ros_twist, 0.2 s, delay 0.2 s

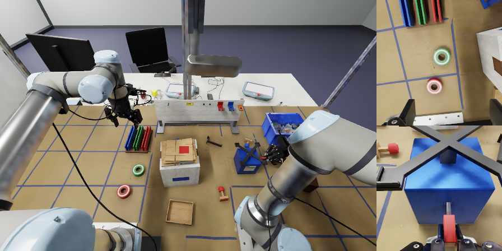R 445 -457 84, -2 71 -71, 100 3 0, 15. L 424 269 384, -7 5 -100, -14 -99 -4, 87. Camera -70 -12 926, 68 1 -73, 0 -100 0

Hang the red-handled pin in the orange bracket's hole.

right_twist: {linear: {x: 0.003, y: -0.070, z: 0.000}, angular: {x: 0.00, y: 0.00, z: 0.00}}
right_gripper: {position: 0.000}
left_twist: {linear: {x: 0.000, y: 0.000, z: 0.000}, angular: {x: 0.00, y: 0.00, z: 0.00}}
left_gripper: {position: 0.087}
